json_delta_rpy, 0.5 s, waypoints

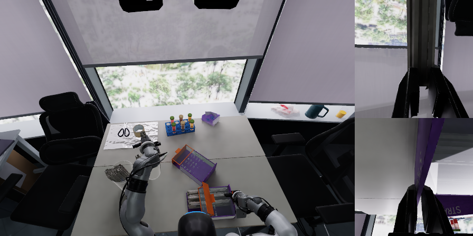R 256 -236 78, 46 2 -89, -3 100 1, 5. L 415 197 421, 87 31 -38, -34 94 -2, 7. Camera -48 46 1020, 69 -1 -72, -4 -100 -3

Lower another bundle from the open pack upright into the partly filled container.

{"right": {"grip": 0.00}, "left": {"position": {"x": 13.2, "y": 16.6, "z": -1.4}, "rotation": {"roll": 2.5, "pitch": -2.9, "yaw": -1.1}, "grip": 0.00}}
